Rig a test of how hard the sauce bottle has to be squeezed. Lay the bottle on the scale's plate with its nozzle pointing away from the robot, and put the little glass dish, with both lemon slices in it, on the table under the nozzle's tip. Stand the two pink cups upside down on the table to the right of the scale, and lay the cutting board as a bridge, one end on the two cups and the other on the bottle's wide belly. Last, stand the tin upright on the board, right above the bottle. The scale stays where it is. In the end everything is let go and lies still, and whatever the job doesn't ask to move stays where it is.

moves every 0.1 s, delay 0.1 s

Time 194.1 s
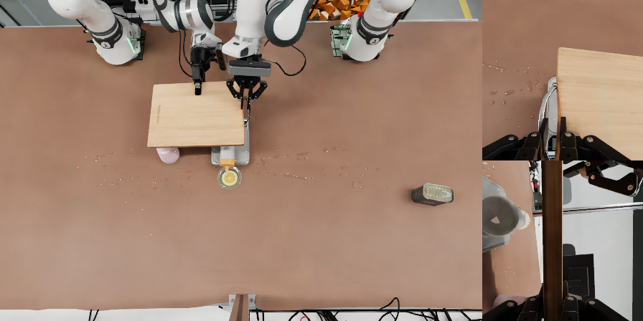C572 R454727383501500400494400500017e410616453 L495722368492582443400491501016e585605457

R499519503496499499490 L519467513501497498500
R499527502496500499490 L522460515502497498500
R499526501497500499490 L533463497504494500540
R500522500497500499490 L544469480506492502540
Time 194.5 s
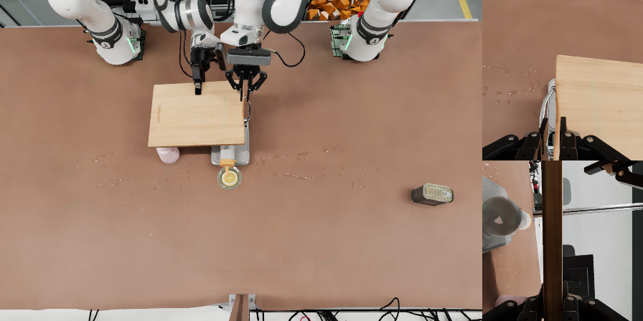C572 R453730384501499400493400501017e411617453 L496712372493581442400491499017e593602455

R500516499497500499490 L558481455509488504540
R500511499497500499490 L568492438511486505540
R500508499497500499490 L577501435513486506540
R500507499497500499490 L579506439515486507529
